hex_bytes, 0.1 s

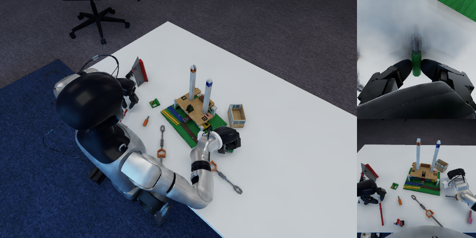R 194 781 419, 35 92 -17, 48 -2 88, 12, tips -12 75 127, -12 95 124, -49 43 59. L -222 756 615, 7 94 -34, 95 -17 -28, 13, tips 5 72 124, 7 91 130, 46 40 57. Camera 794, 0 81 58, 100 0 0

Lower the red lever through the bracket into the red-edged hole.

800800800800800800FFF8008008008008008008008008008068007FF800800800FFF800800800800800800800800800
